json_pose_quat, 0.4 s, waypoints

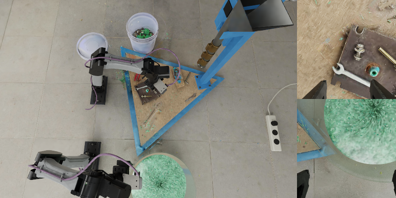R 274 -273 297, 45 2 -89, 2 -100 -1, 90. L 389 234 130, 19 -1 -98, -67 -73 -12, 43. Camera 353 -134 1111, -1 27 -96, 100 3 0
{"right": {"position": [0.274, -0.273, 0.297], "rotation": [0.007, -0.972, -0.008, -0.234], "gripper": 0.090}, "left": {"position": [0.389, 0.234, 0.130], "rotation": [0.030, -0.925, 0.367, -0.091], "gripper": 0.043}}

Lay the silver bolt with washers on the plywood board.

{"left": {"position": [0.395, 0.224, 0.067], "rotation": [0.022, -0.890, 0.454, -0.035], "gripper": 0.038}}
